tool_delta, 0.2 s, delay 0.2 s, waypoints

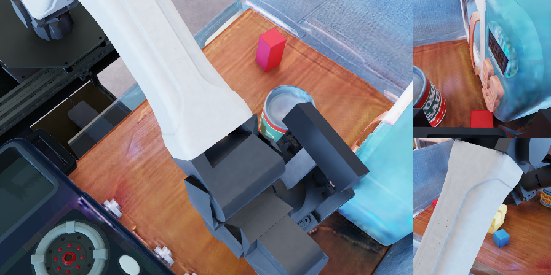R 128 536 186, 70 57 44, 53 0 -85, 49. Camera 552, 0 89 45, 100 0 0

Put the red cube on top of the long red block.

R500500500500501500459
